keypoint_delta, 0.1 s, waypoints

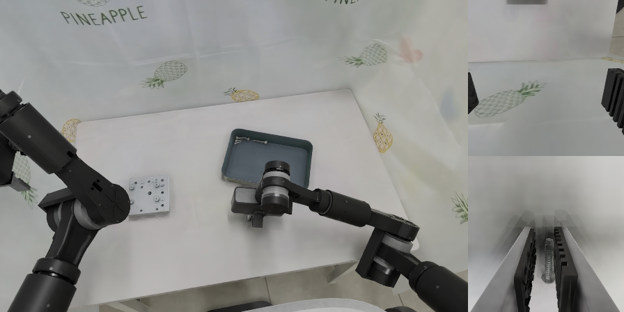R 54 925 342, -14 99 0, -99 -14 2, 12. L -421 594 322, 1 100 -1, 15 -1 -99, 80. Camera 943, 0 86 51, 100 0 0

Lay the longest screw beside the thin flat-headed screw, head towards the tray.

R501461505502501501494500502 L501500500499500500500500500
